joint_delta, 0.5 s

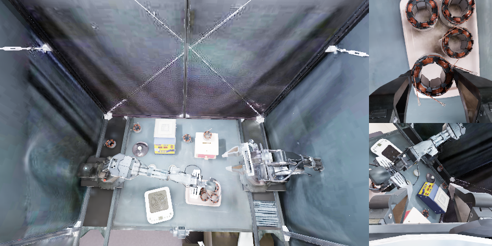R joints -2 -53 30 0 48 130, -4 -191 404, 1 89 -45, 64 34 69, 65. L joints -7 32 -15 -1 50 0, -77 -97 86, -5 -37 -93, -99 14 0, 57. Camera -178 5 1151, 44 0 -90, 2 -100 1

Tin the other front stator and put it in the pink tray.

R500500500500500500501 L501522528499450503487
